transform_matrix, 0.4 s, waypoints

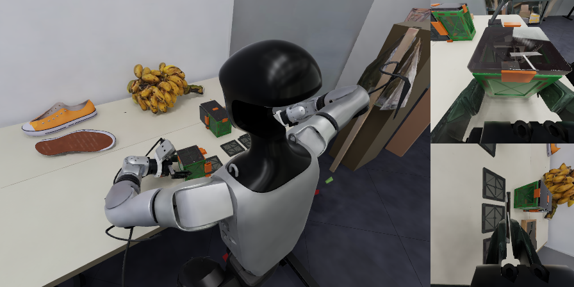R 262 -270 83, 61 44 -65, 74 -3 67, 6. L 284 39 44, -11 -90 -42, -99 12 0, 73. Camera -175 232 572, 62 -43 -66, -57 -83 0
right matrix: -0.279 0.741 0.611 0.262 0.895 -0.029 0.445 -0.270 0.347 0.671 -0.655 0.083; gripper: 0.006
left matrix: -0.047 -0.992 -0.114 0.284 -0.413 0.123 -0.902 0.039 0.909 0.004 -0.416 0.044; gripper: 0.073

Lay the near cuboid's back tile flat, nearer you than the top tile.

right matrix: -0.238 0.620 0.748 0.185 0.942 -0.042 0.334 -0.357 0.238 0.784 -0.574 0.068; gripper: 0.000
left matrix: -0.044 -0.992 -0.118 0.285 -0.424 0.125 -0.897 0.039 0.904 0.011 -0.426 0.044; gripper: 0.060
